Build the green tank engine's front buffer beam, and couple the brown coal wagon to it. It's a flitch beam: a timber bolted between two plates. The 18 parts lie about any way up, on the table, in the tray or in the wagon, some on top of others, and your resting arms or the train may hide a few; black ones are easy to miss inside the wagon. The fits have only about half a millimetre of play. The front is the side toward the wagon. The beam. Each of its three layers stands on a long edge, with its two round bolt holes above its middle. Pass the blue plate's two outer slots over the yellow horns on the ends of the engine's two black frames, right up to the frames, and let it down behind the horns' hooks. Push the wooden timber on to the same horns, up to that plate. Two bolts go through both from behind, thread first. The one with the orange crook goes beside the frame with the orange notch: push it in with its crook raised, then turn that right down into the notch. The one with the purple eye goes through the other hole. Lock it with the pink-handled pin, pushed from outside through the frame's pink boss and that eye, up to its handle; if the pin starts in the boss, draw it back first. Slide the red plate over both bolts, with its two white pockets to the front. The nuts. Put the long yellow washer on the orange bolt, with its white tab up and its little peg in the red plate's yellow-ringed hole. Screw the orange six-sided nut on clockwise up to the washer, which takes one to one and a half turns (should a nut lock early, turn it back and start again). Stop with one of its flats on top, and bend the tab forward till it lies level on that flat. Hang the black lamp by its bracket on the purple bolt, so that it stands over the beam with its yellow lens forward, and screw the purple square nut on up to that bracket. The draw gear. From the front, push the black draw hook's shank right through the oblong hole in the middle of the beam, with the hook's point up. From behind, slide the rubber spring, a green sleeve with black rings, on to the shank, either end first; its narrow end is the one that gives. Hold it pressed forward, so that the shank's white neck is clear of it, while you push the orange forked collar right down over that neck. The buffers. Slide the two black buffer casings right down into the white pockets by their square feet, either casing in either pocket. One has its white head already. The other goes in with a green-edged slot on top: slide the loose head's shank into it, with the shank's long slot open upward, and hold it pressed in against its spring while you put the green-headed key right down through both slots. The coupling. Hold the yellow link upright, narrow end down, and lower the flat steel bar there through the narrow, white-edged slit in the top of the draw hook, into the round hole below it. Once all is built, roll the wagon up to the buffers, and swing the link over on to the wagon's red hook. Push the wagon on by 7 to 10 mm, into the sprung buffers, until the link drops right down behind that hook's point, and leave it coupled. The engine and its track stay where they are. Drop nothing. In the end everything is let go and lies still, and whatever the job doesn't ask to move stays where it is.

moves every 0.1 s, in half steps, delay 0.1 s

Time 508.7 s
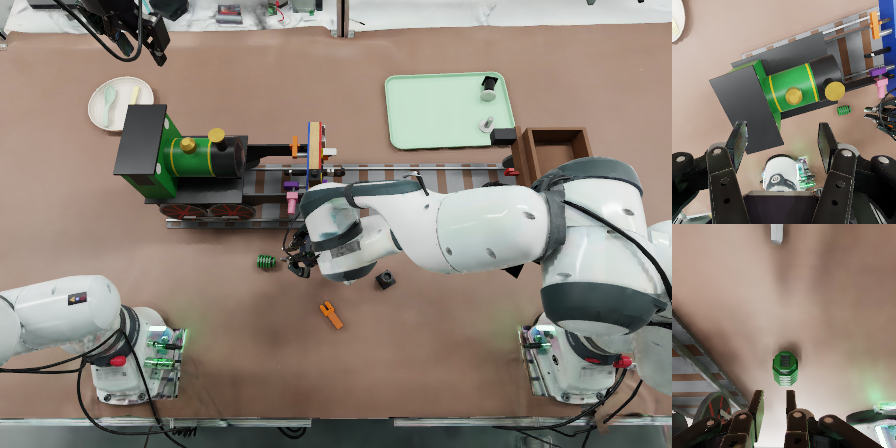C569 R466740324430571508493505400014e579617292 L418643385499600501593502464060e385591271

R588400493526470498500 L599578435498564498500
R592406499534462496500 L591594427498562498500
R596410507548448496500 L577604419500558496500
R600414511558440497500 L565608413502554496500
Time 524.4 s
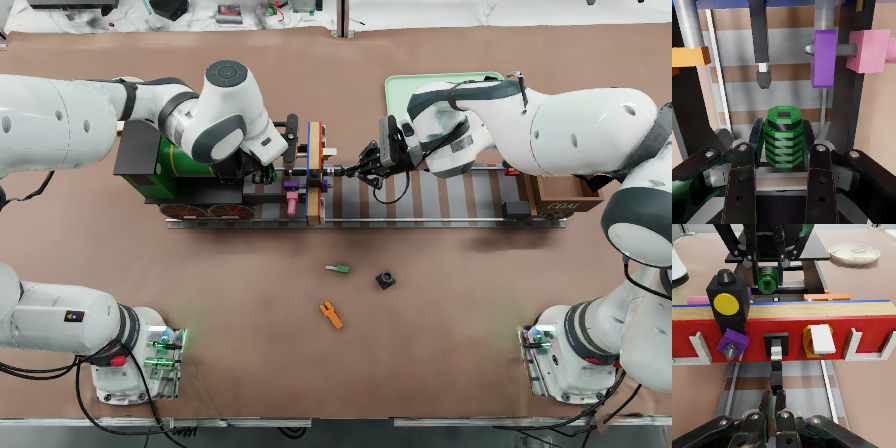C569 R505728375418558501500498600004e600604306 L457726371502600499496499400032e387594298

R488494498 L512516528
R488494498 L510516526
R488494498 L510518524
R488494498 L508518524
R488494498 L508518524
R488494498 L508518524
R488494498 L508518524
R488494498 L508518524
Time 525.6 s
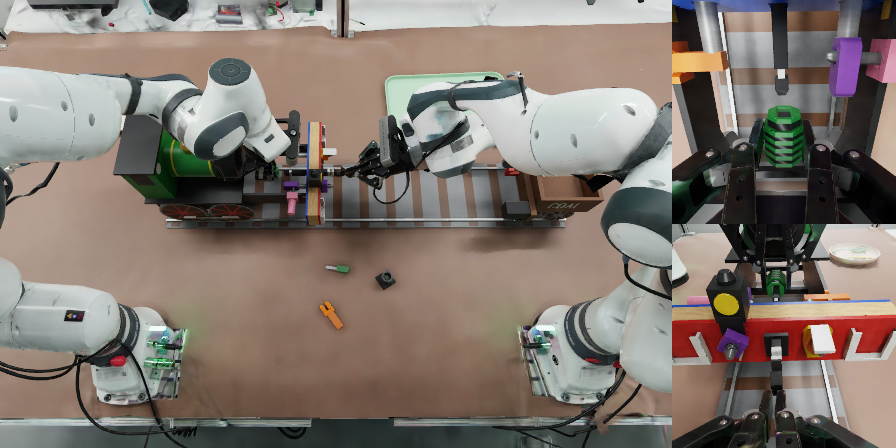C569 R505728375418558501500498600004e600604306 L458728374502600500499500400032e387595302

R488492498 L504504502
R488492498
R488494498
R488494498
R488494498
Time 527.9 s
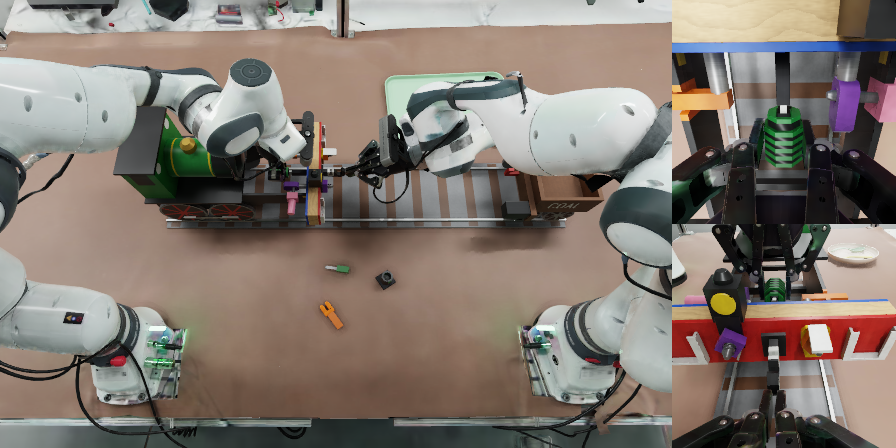C569 R505728375419558501500498600004e600604307 L464728374500600500499500400032e389597307

R488492494 L490500500
R488492494 L488500500
R488492494 L488500500
R488492494 L488500500
R488492494 L488500500
R488492494 L488500500
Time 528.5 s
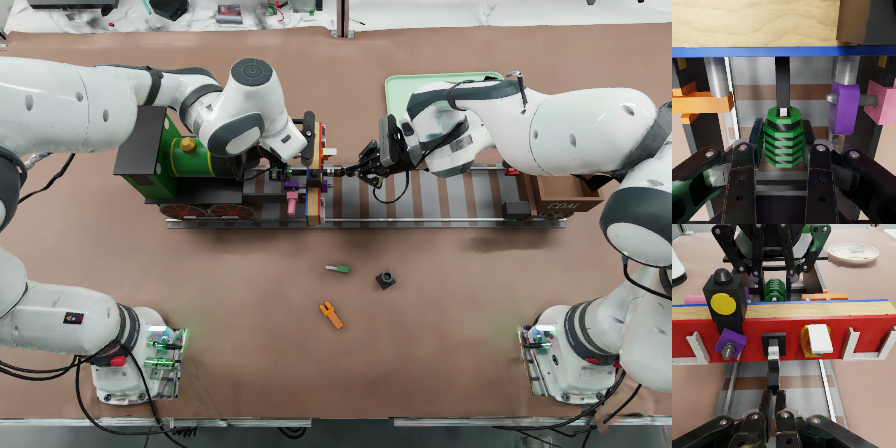C569 R505728375419558501500498600004e600604307 L464728374500600500499500400032e389597308

R488492494 L490498500
R488492494 L492498500
R488492494 L494498500
R488492494 L494498500
R488492494 L494498500
R488492494 L494498498
R488492494 L494498498
R488492494 L494498498
R488492494 L500498500
R488492494 L506498500
R488492494 L510498500
R488492494 L516498500
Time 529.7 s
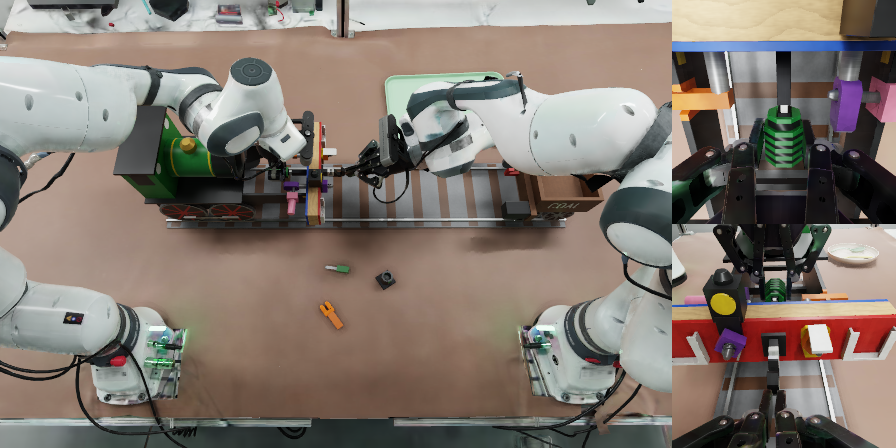C569 R505728375419558501500498600004e600604307 L464728374500600500499500400032e389597308

R488492494 L520498500
R488492494 L522500500
R488492494 L528502500
R488492494 L532502500
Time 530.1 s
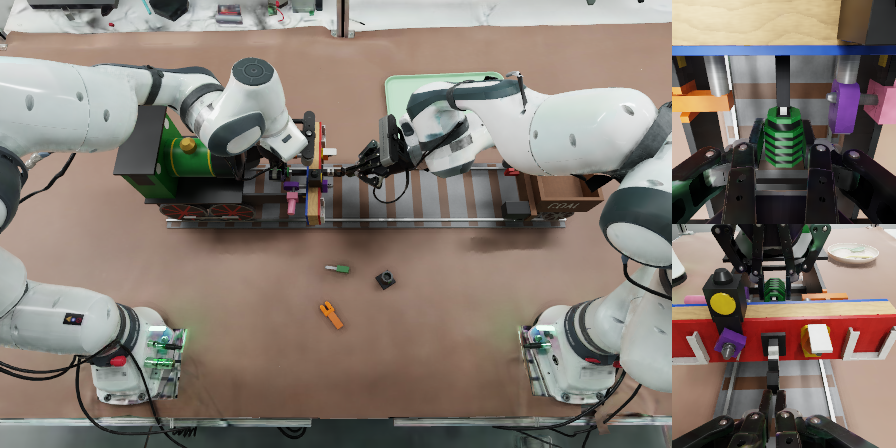C569 R505729375419558501500498600004e600604307 L464728374499600500499500400032e389597308

R488492494 L534502500
R488492494 L536502502
R488492494 L536502502
R488492494 L534502502
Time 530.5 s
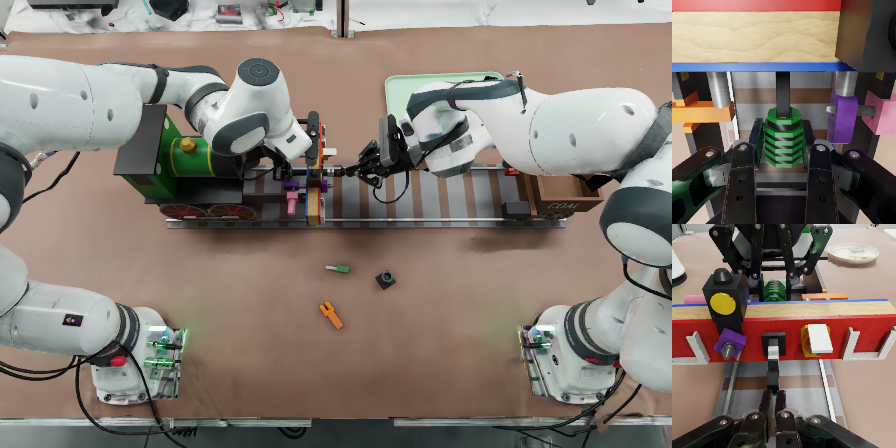C569 R505729375419558501500498600004e600604307 L466728374499600500499500400032e390598309

R488492494 L538502502
R488492494 L540502502
R488492494 L538502502
R488492494 L538502502
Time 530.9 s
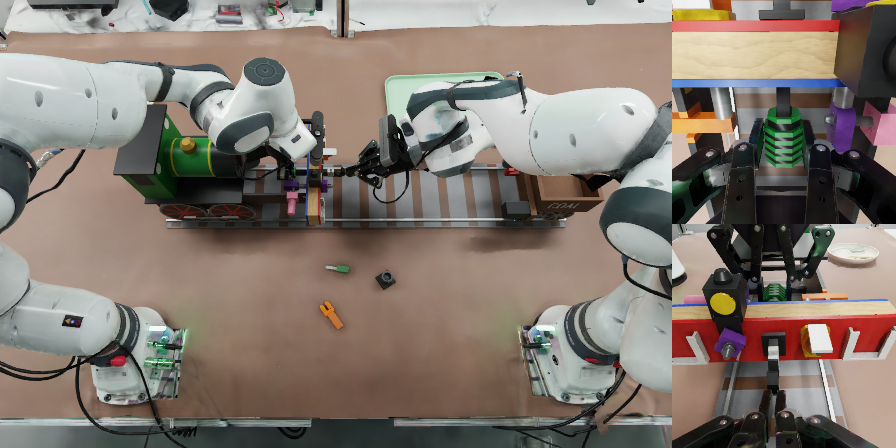C569 R505729375419558501500498600004e600604307 L468728374499600500499500400032e391599310

R488492494 L536502502
R488492494 L534502502
R488492494 L534502502
R488492494 L536502502
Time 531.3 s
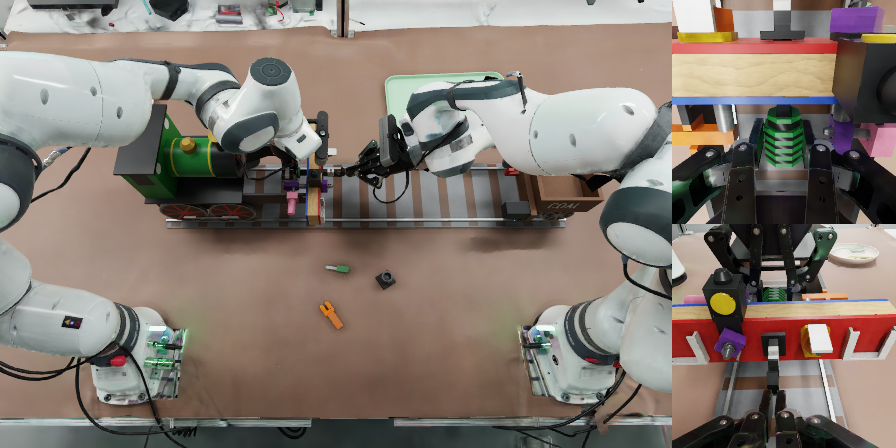C569 R505729375419558501500498600004e600604307 L471728374499600500500500400032e392600311

R488492494 L536502502
R488492494 L532502502
R488492494 L530502502
R488492494 L526502502
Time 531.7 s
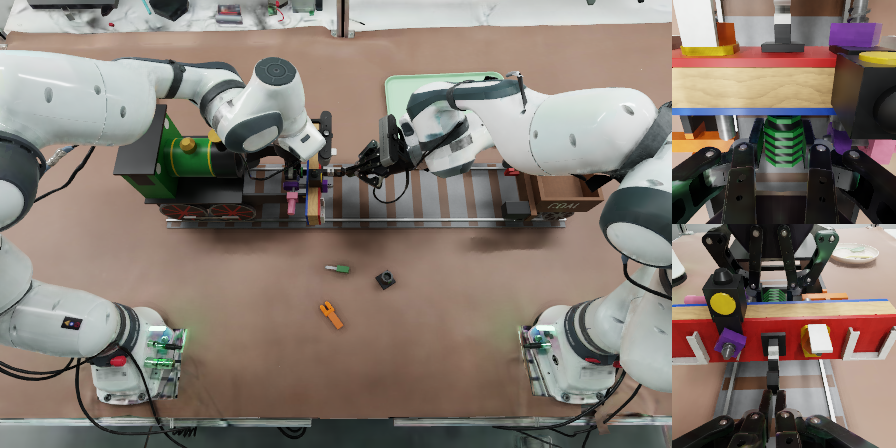C569 R505729375419558501500498600004e600604307 L473728374498600500500500400032e392600312

R488492494 L522502502
R488492494 L520502502
R488492494 L520502502
R488492494 L520502502
R488492494 L520502502
R488492494 L520502502
R488492494 L518502502
R488492494 L518502502
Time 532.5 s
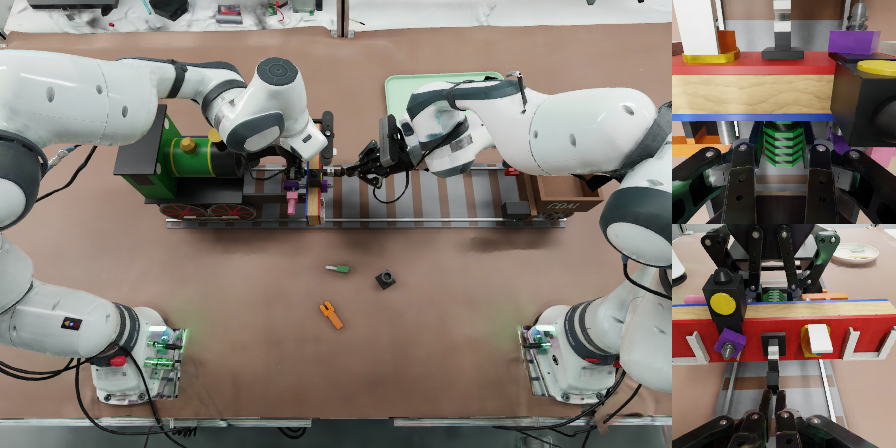C569 R505729375419558501500498600004e600604307 L474728374499600500500500400032e393600313

R488492494 L514502502
R488492494 L512502502
R488492494 L510502502
R488492494 L506502502
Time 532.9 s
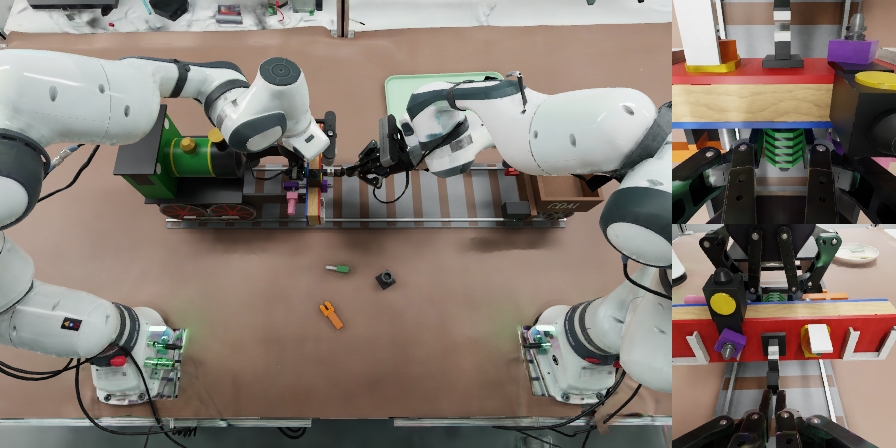C569 R505729375419558501500498600004e600604307 L475728374499600500499500400032e393601313

R488492494 L506502502
R488492494 L504502502
R488492494 L504502502
R488492494 L504502502
R488492494 L504502502
R488492494 L504502502
R488492494 L504502502
R488492494
R488492494
R488492494
R488492494
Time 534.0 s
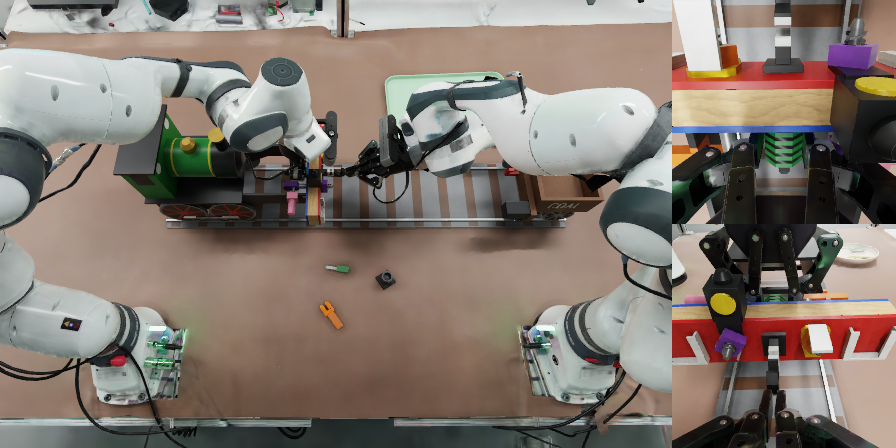C569 R505729375419558501500498600004e600604307 L476729374499600500499500400032e393601314

R488492494
R488492494
R488492494
R488492494 L500498500500498498514
R488492494 L500498500500498498509
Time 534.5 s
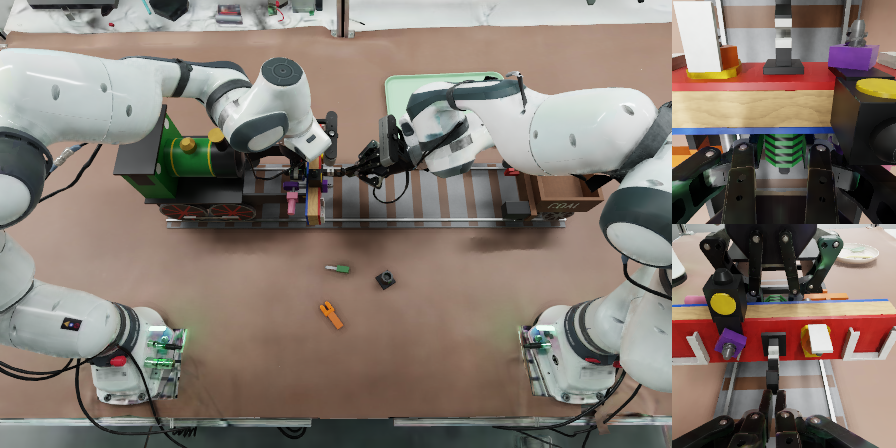C569 R505729375419558501500498600004e600604307 L476729374499600500499500400032e393601314

R488492494 L500498500500500498509
R488492494
R488492494 L494500498
R488492494 L492498498
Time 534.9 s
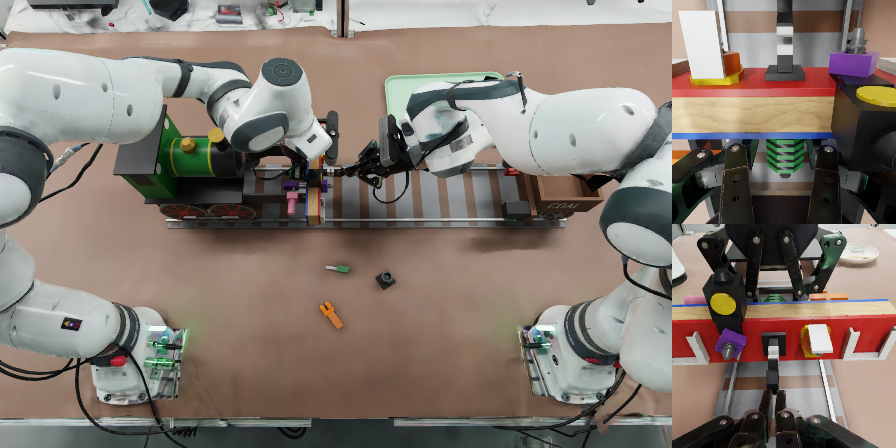C569 R505729375419558501500498600004e600604307 L477729374500600500499500400040e393602315

R488492494 L490498498
R488492494 L490498498
R488492494 L490496498
R488492494 L490496498
R488492494 L490496498
R488492494 L490498498
R492492494 L488474498
R498492494 L488452498
R498492494 L482426488502494504500
R498492494 L474404474504488506500
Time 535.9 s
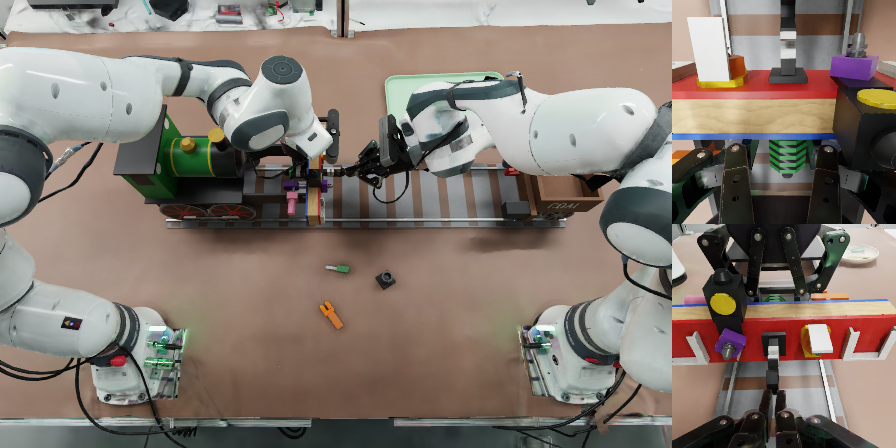C569 R505729375419558501500498600004e600604307 L478727375501600500499500400040e393601314

R498492494 L465390440514470510500
R498492494 L453386406520452514500
R498492494 L447396374528438516500
R498492494 L435408351532432516500
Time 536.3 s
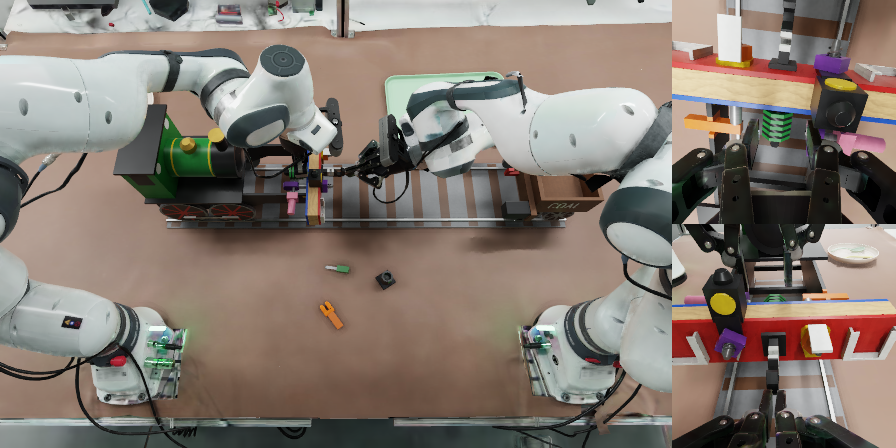C569 R505729375419558501500498600004e600604307 L478716372499600504511504401040e392597306

R498492494 L433420343536428514505
R498492494 L433428345540424512505
R498492494 L441440349542422508505
R498492494 L451450352546422504500
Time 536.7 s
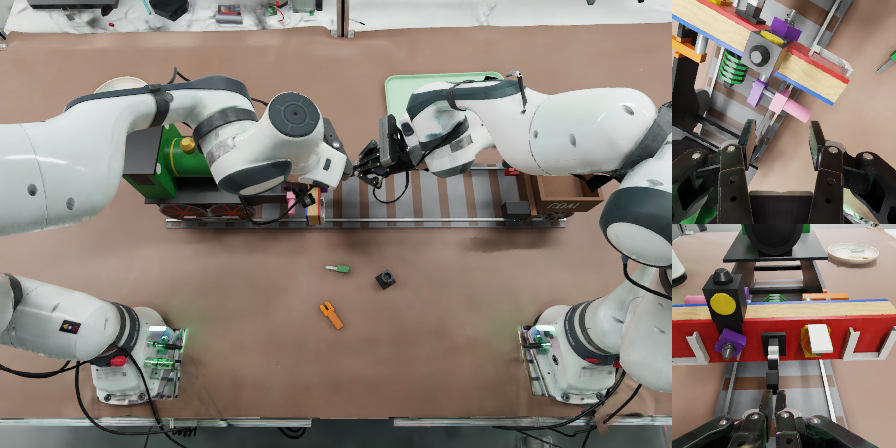C569 R505729375419558501500498600004e600604307 L476705352489598517543520412045e390591282

R498492494 L465464354548422500500
R498492494 L473476358550422498500
R498492494 L481492372548428496500
R498492494 L487502390546434494500
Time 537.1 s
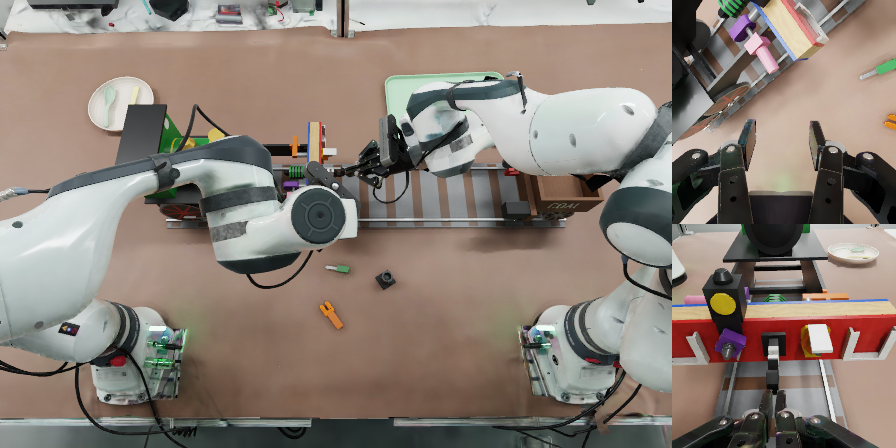C569 R505729375419558501500498600004e600604307 L477699325477591534575538446046e388592261

R498492494 L493506414542442494500
R498492494 L499506434540446494500
R498492494 L500506456536456496500
R498492494 L500508472532464498500
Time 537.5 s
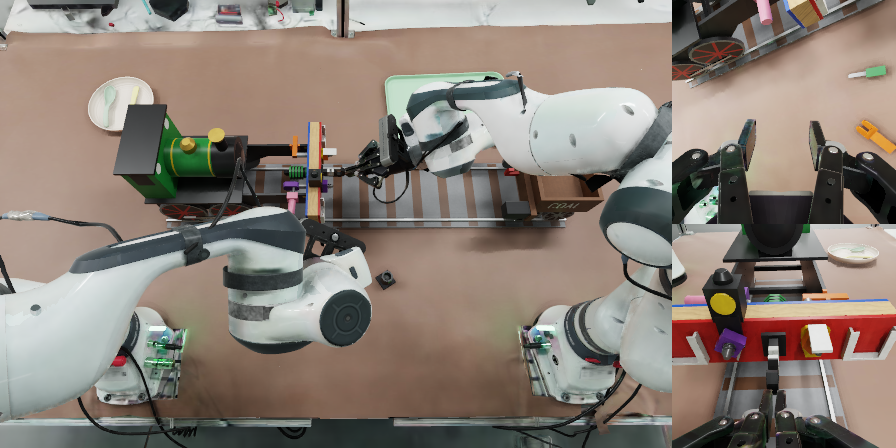C569 R505729375419558501500498600004e600604307 L478702308472586542587541474046e390595254

R498492494 L498510482528470500500
R498492494 L498510486528472500500
R498492494 L498516484530472500500
R498492494 L502522478532470500500
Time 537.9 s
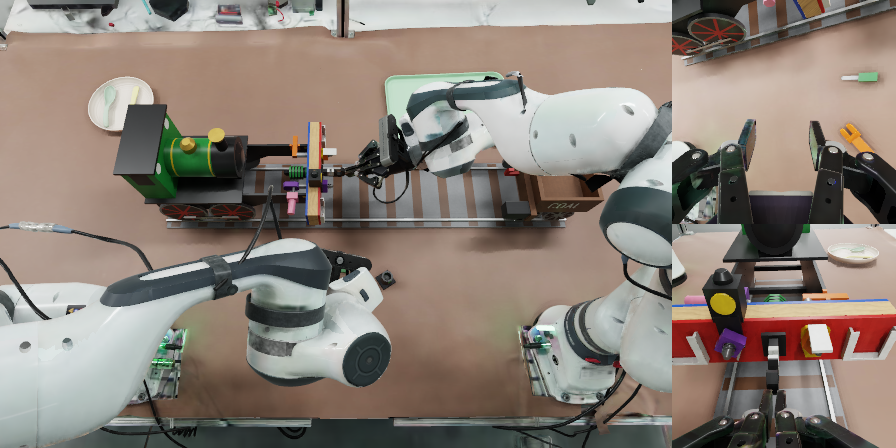C569 R505729375419558501500498600004e600604307 L482705300468582547592539494046e396597250

R498492494 L508538468538466498500
R498492494 L516552462544462496500
R498492494 L526570460550458496500
R498492494 L534584462554458494500
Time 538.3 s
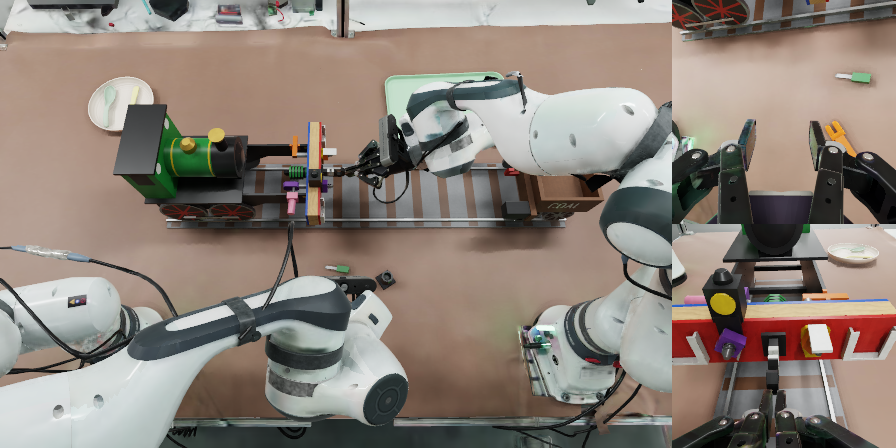C569 R505729375419558501500498600004e600604307 L486710291465579551593534512046e402604241

R498492494 L540596468554460494500
R498492494 L544602474554460494500
R498492494 L544604480550464492500
R498492494 L546602484548466492500
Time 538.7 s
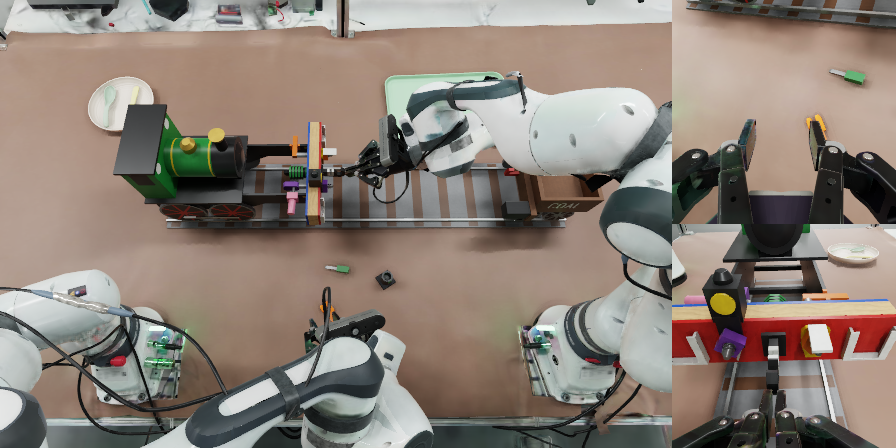C569 R505729375419558501500498600004e600604307 L493723282460570559591522536046e413622225

R498492494 L544600490544470492500
R498492494 L542596492540472492500
R498492494 L536588498534476492500
R498492494 L530584504530478494500
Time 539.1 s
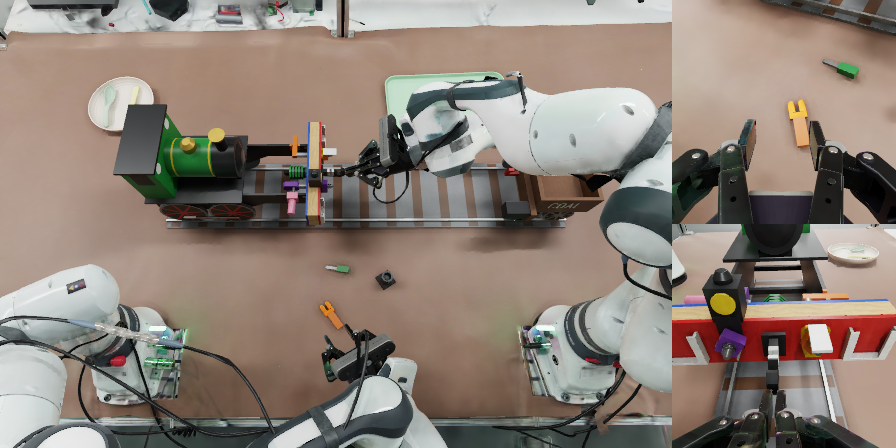C569 R505729375419558501500498600004e600604307 L500738277455561566586509550046e423642218

R498492494 L522578508528480496500
R498492494 L518576510526482496500
R498492494 L500568528520486498500
R498492494 L480562548514490500500
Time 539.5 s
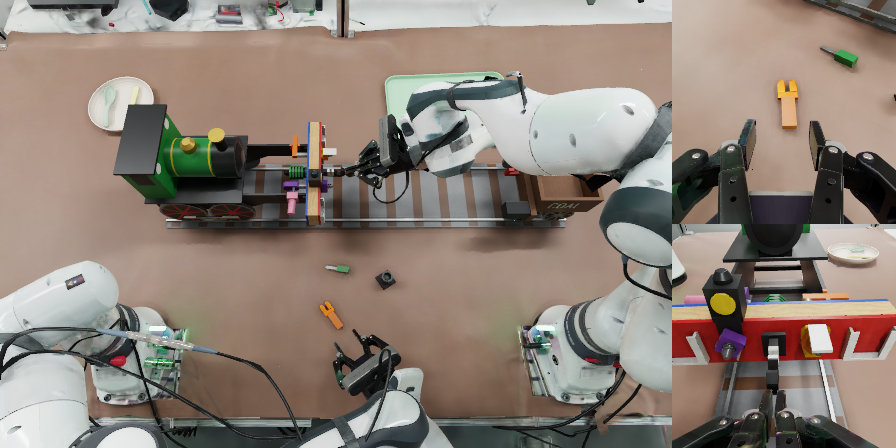C569 R505729375419558501500498600004e600604307 L504747275453556568582500557046e429655218

R498492494 L474542546510492502500
R498492494 L476526538508494502500
R498492494 L482514528506496500500
R498492494 L486508524
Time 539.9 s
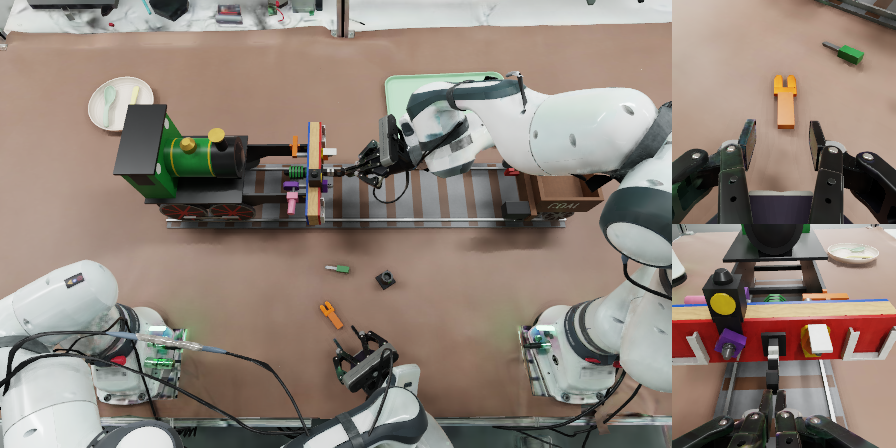C569 R505729375419558501500498600004e600604307 L503754278451553570581497559046e431662219

R498492494 L486508524
R498492494 L484506524
R498492494 L484506524
R498492494 L484506524
R498492494 L484506524
R498492494 L484506524
R498492494 L486506524
R498492494 L488502520
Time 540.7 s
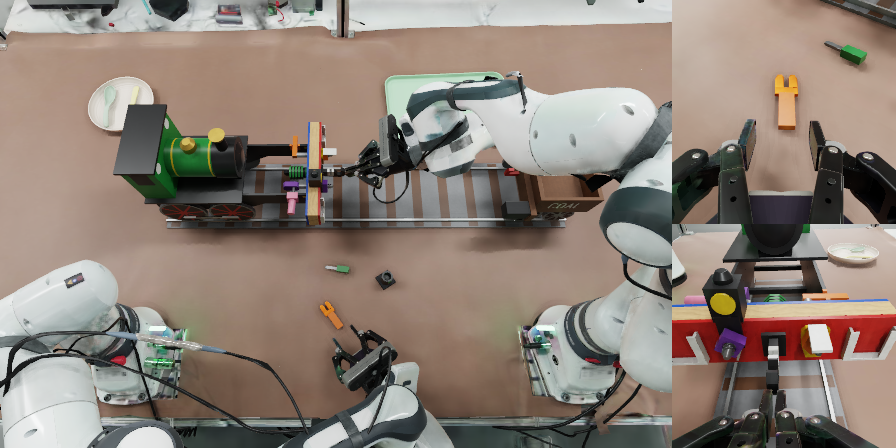C569 R505728375419558501500498600004e600604307 L503755278451553569580497560046e431662219

R498492494 L494500512
R498492494 L496498504
R498492494 L496496502
R498492494 L496496502
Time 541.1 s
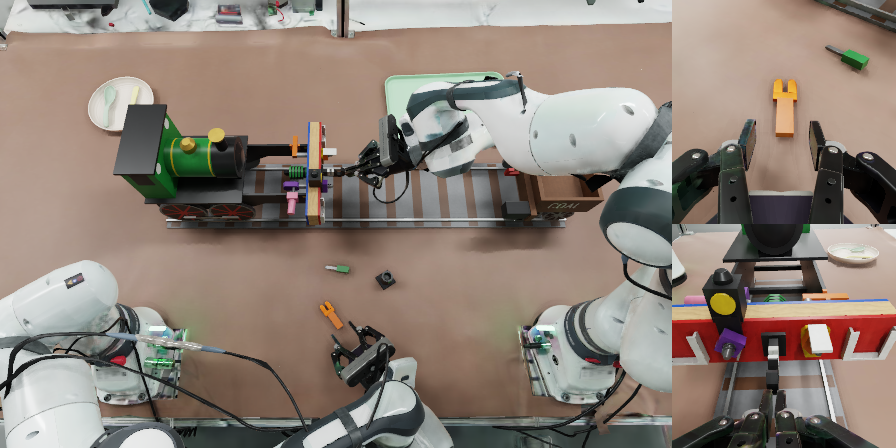C569 R505728375419558501500498600004e600604307 L502755281450552569579496561046e431664219

R498492494 L496496504
R498492494 L496498504
R498492494 L496498504
R498492494 L496498504
R498492494 L496498504
R498492494 L498498502
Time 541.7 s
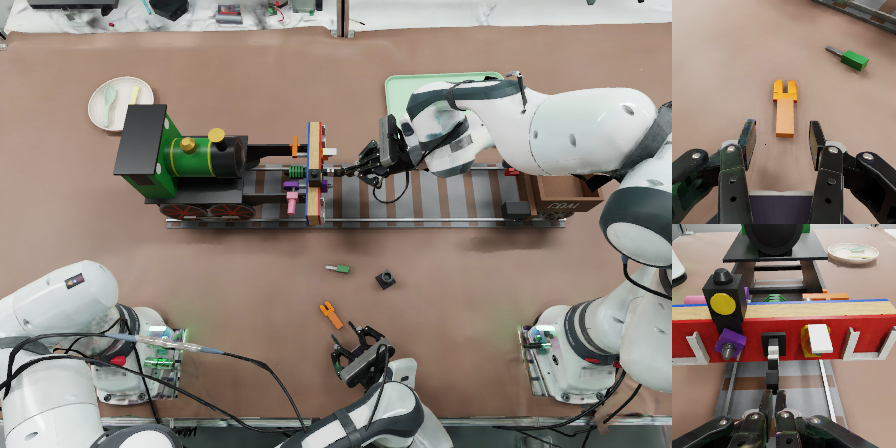C569 R505728375419558501500498600004e600604307 L502755281450552569579496561046e431664218

R498492494 L498498502
R498492494
R498492494
R498492494 L492508516
R498492494 L486514526
R498492494 L484518532
R498492494 L484518532
R498492494 L488512522
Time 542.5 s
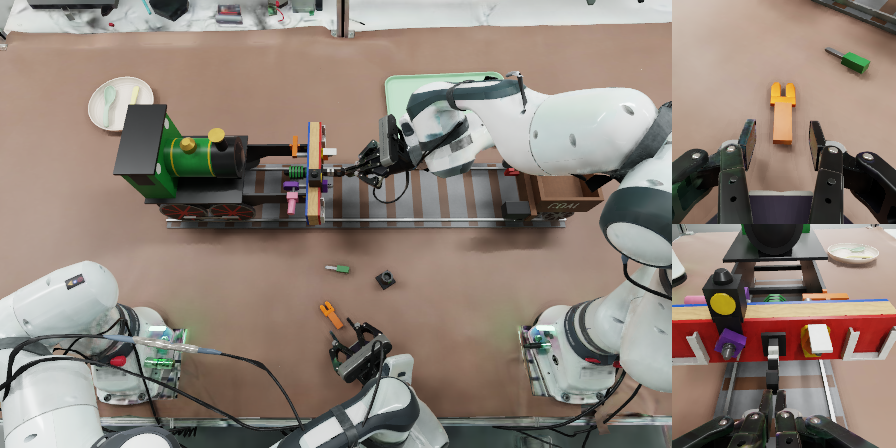C569 R505728375419558501500498600004e600604307 L500757284450552570579495560046e430664218

R498492494 L490508516
R498492494 L490506512
R498492494 L488508512
R498492494 L488510514
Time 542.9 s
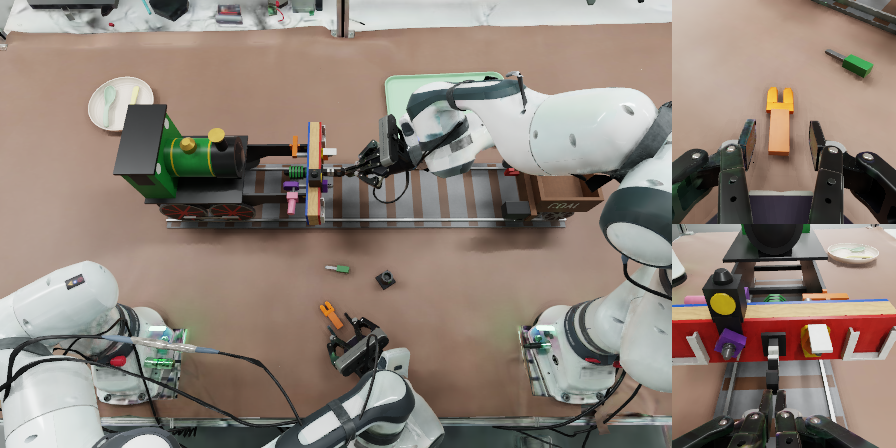C569 R505728375419558501500498600004e600604307 L499758286450552570579495561046e430665217

R498492494 L486510514
R498492494 L488508512
R498492494 L492506506
R498492494 L494504502
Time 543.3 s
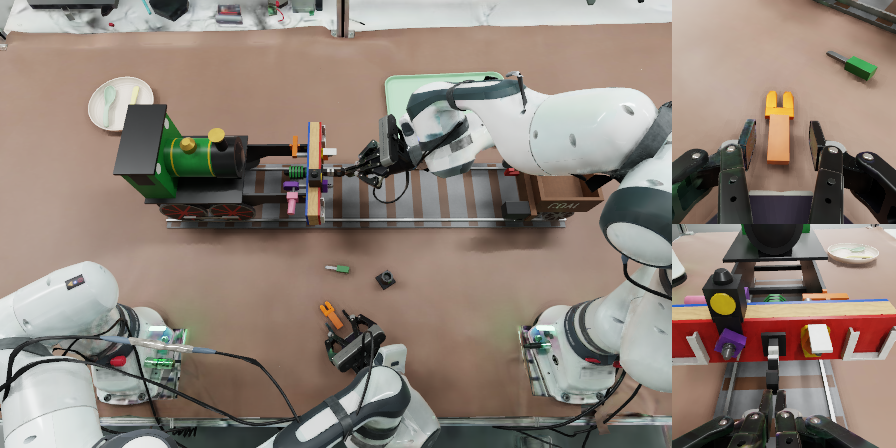C569 R505728375419558501500498600004e600604307 L498760288450552570579495561046e430665217

R498492494 L496502500
R498492494
R498492494
R498492494
R498492494
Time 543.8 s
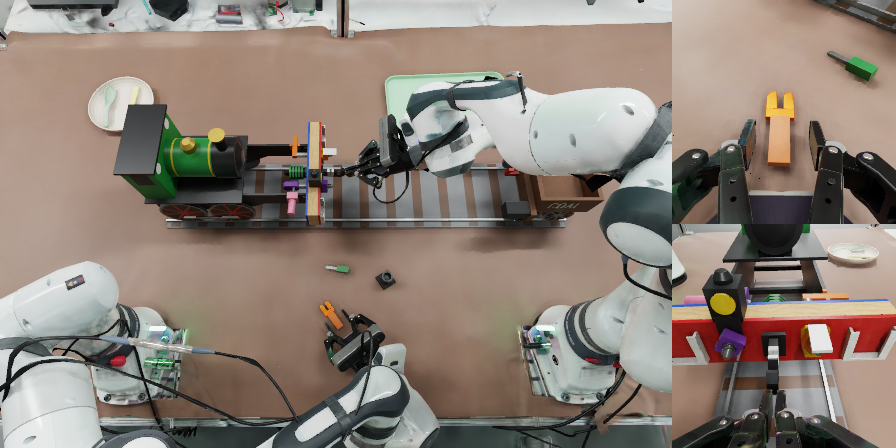C569 R505728375419558501500498600004e600604307 L497760288450552570580495560046e430665217

R498492494
R498492494
R498492494
R498492494
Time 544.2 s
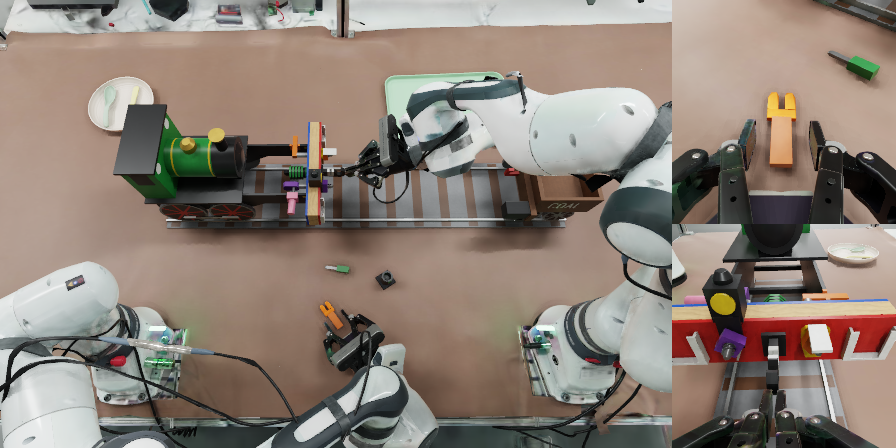C569 R505728375419558501500498600004e600604307 L497760288450552570580496560046e429665216

R498492494
R498492494 L502500500500500498460
R498492494 L502500500500500498460
R498492494 L500500500500500498460
R498492494 L498500500502500500472
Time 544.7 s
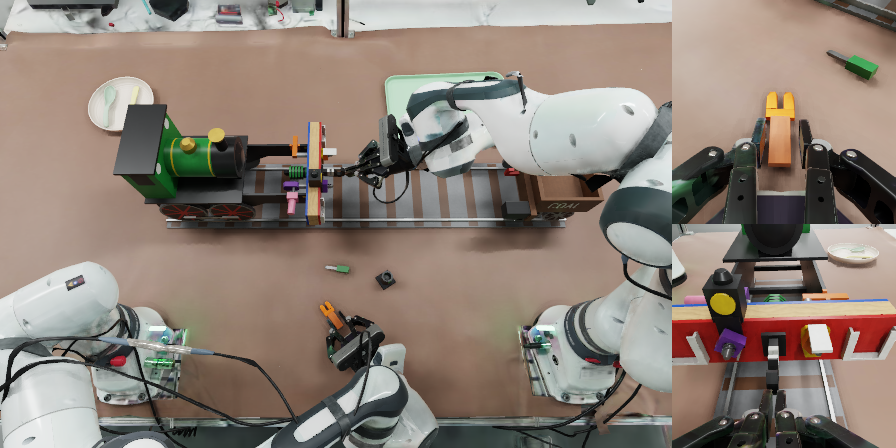C569 R505728375419558501500498600004e600604307 L497760289451552570580495560023e429665216

R498492494 L498502500500500500483
R498492494 L498502498500500500483
R498492494 L498502498500500500483
R498492494 L498502500
R498492494 L498502500
R498492494 L498502500
R498492494 L498502500
R498492494 L500480500
R498492494 L500460498
R498492494 L500442498
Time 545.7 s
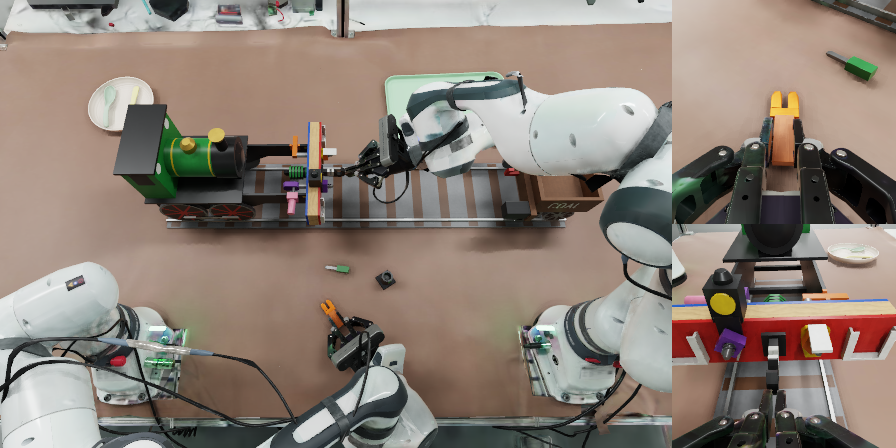C569 R505728375419558501500498600004e600604307 L498759289451552570580495559017e429665216

R498492494 L496430494
R498492494 L490424492
R498492494 L486422490498494502490
R498492494 L484442490498494504490
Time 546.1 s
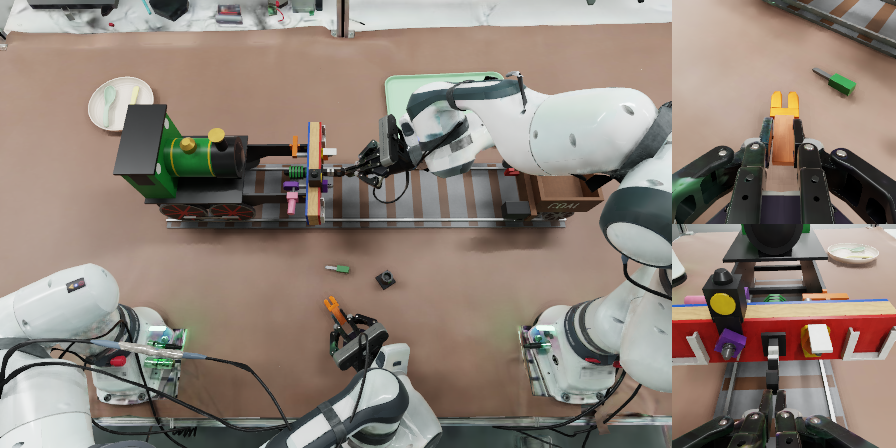C569 R505728375419558501500498600004e600604307 L499752290453551572581493558017e427664214

R498492494 L484462492498494504490
R498492494 L484478496498496504490
R498492494 L484486498498496504490
R498492494 L484486500
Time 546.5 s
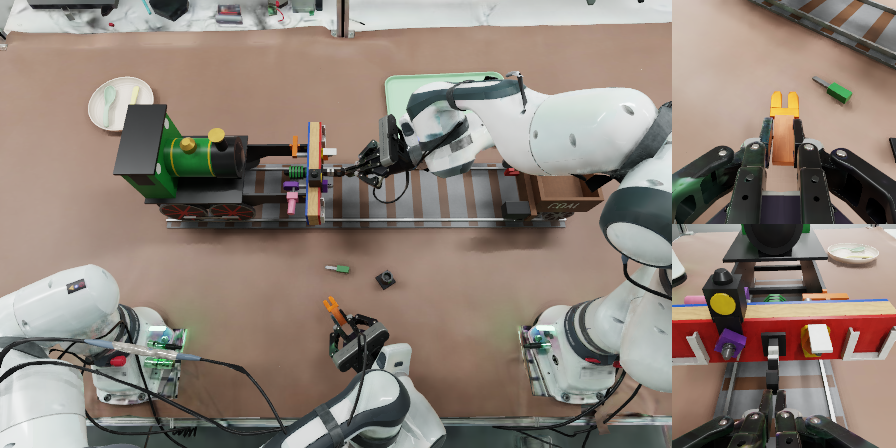C569 R505728375419558501500498600004e600604307 L499747288453552571581493559017e425661214

R498492494 L486486498
R498492494 L488486496
R498492494 L490486496
R498492494 L490486496
R498492494 L490486496
R498492494 L490486496
R498492494 L490486496
R498492494 L490486496
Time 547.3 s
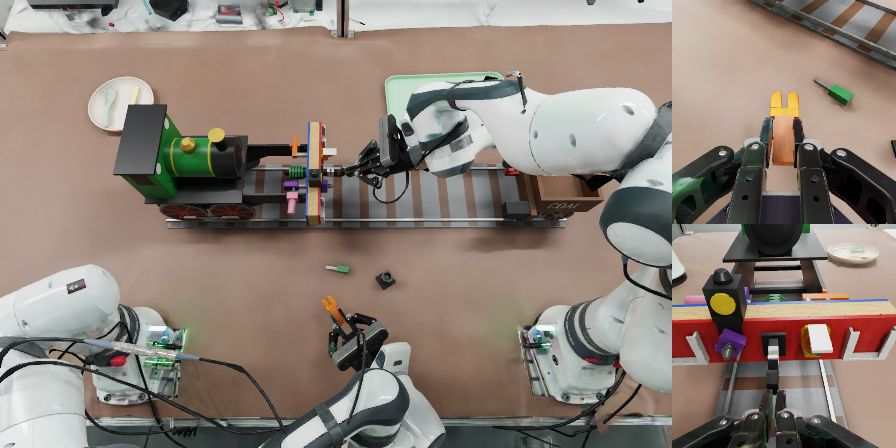C569 R505728375419558501500498600004e600604307 L499746289452552571580494559017e425660214

R498492494 L492490496
R498492494 L494496496
R498492494 L496502498
R498492494 L498504500
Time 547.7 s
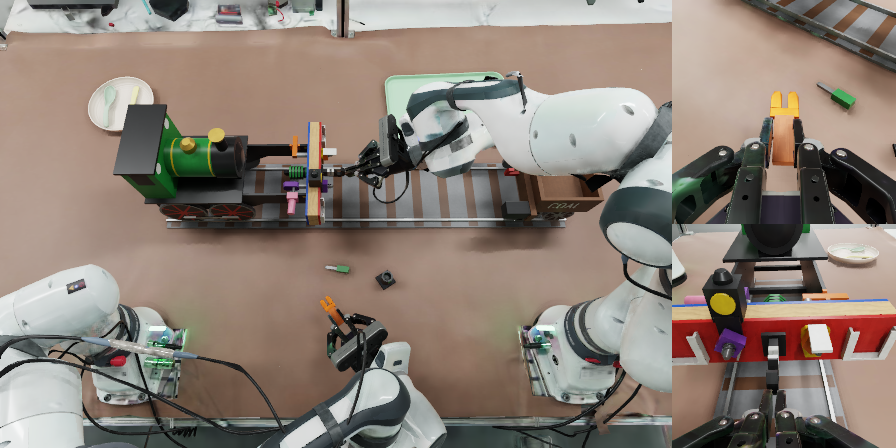C569 R505728375419558501500498600004e600604307 L498744288451552570580495560017e425658214

R498492494 L500506502
R498492494 L500506502
R498492494 L500506502
R498492494 L502504502
R498492494 L502504502
R498492494 L502504502
R498492494 L502504502
R498492494 L502504502
R498492494 L496464518490508510490
R498492494 L492424534478514518490
R498492494 L486390550464520524490
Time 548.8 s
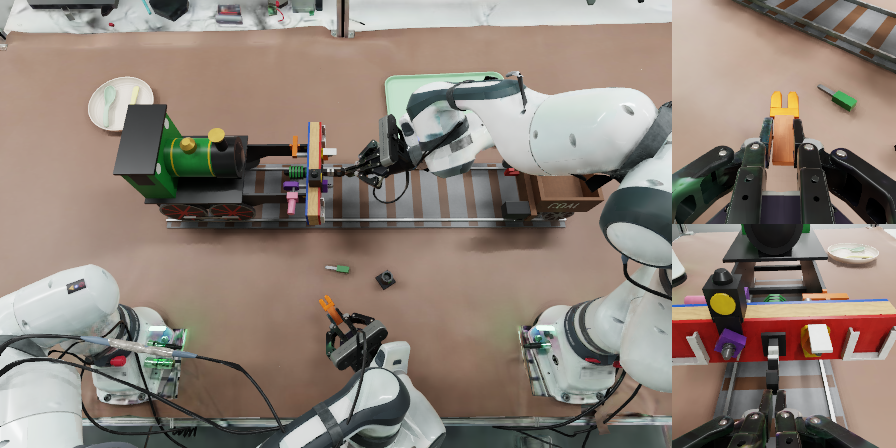C569 R505728375419558501500498600004e600604307 L497744289451552570581496559017e425657214

R498492494 L481370558454522524490
R498492494 L475370564448526524490
R498492494 L471378566444530523490
R498492494 L467390572442534525490
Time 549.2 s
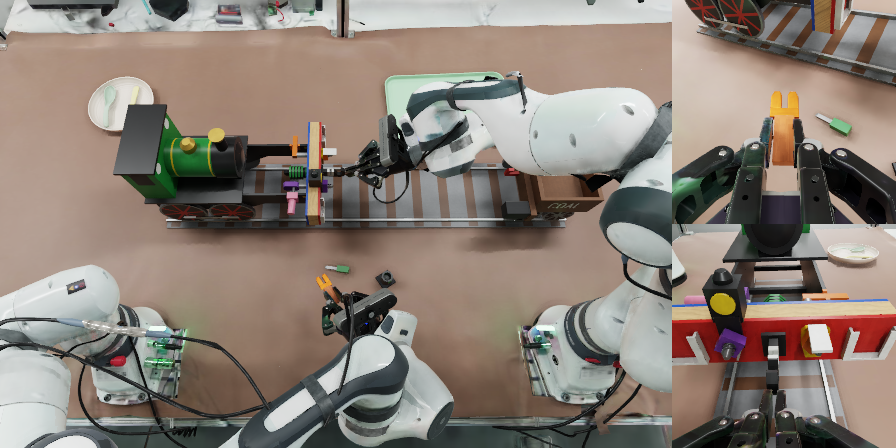C569 R505728375419558501500498600004e600604307 L495726298450556566585519549017e423643218

R498492494 L467398576440538525490
R498492494 L467410586438544525490
R498492494 L469416592436548523490
R498492494 L469430602434552521490
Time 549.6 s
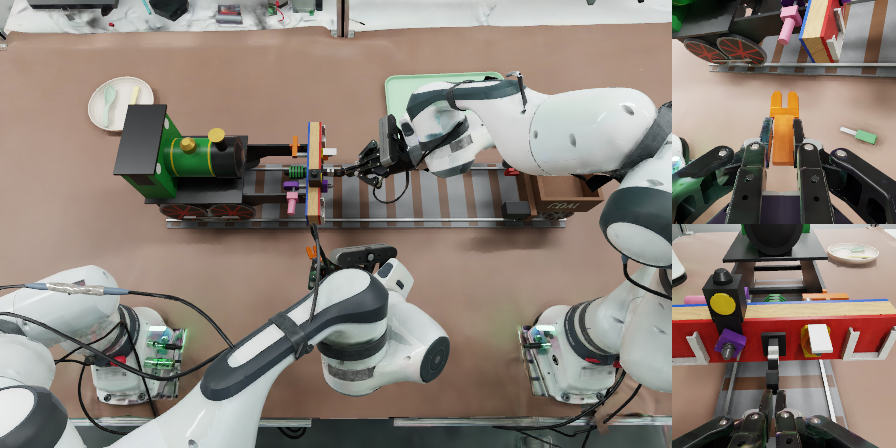C569 R505728375419558501500498600004e600604307 L490709311450566556586545525017e419624228

R498492494 L469438608432554519490
R498492494 L471454614432556517490
R498492494 L475464616430558515490
R498492494 L477476618432560511490
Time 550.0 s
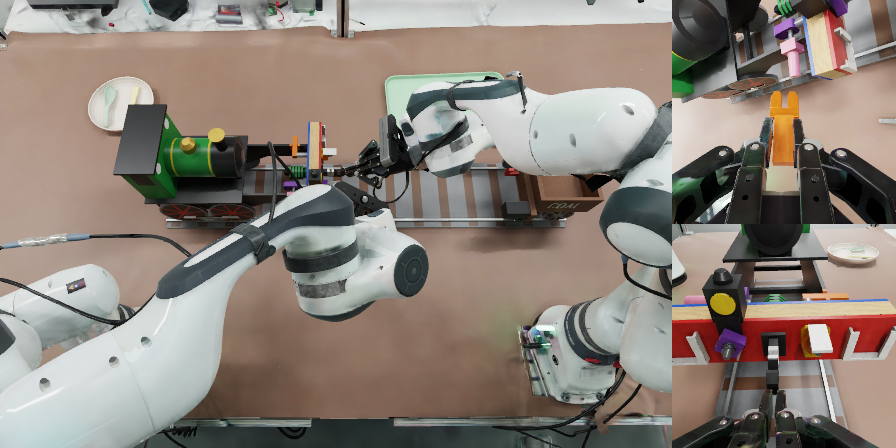C569 R505728375419558501500498600004e600604307 L481698330453576544577560478017e413607246

R498492494 L481484620434560509490
R498492494 L483492620436562505490
R498492494 L485498618438564503490
R498492494 L491504610444562499490
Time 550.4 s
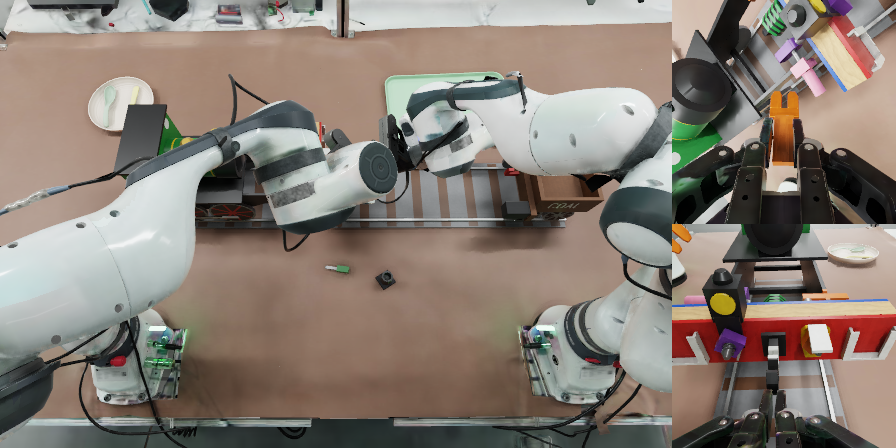C569 R505728375419558501500498600004e600604307 L474697347456586528558550436017e409599265

R498492494 L495504604450560498490
R498492494 L503502594456554494490
R498492494 L511502584458552492490
R498492494 L515504578462548492490
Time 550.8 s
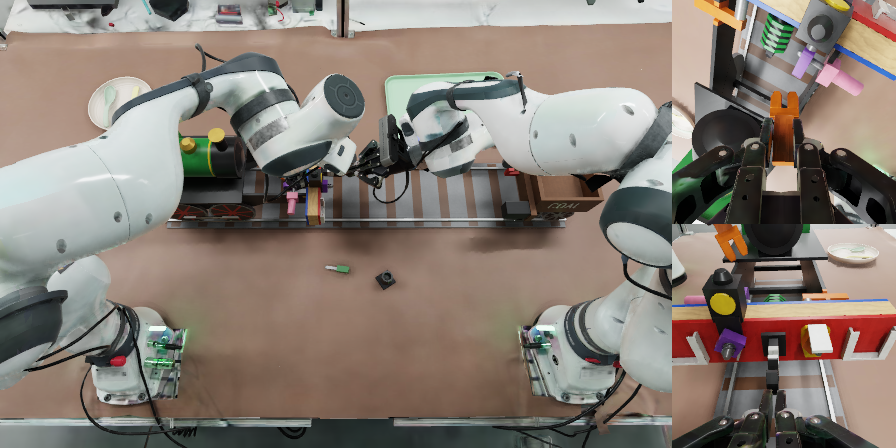C569 R505728375419558501500498600004e600604307 L467701362461591515532528409017e409597278

R498492494 L515506576466546492490
R498492494 L517520572472540492490
R498492494 L517534570476536494490
R498492494 L523546556488522496490
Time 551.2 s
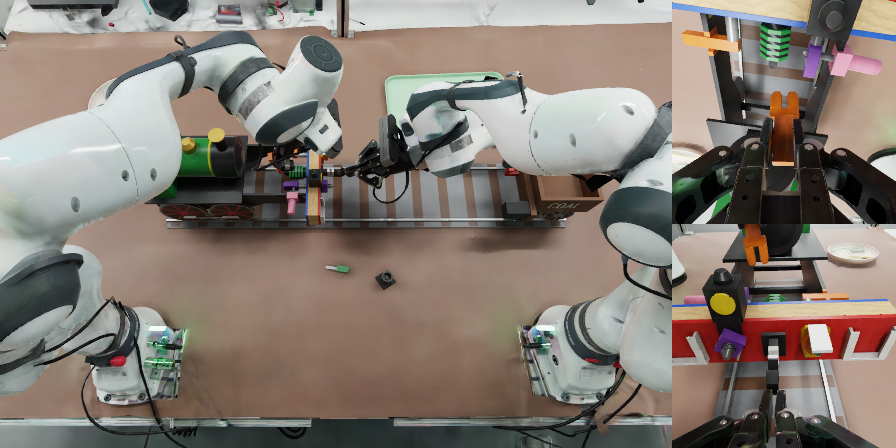C569 R505728375419558501500498600004e600604307 L465704369467594504508507401017e410598284

R498492494 L530554546496510498490
R498492494 L534538536
R498492494 L534522530
R498492494 L532508530506500500490
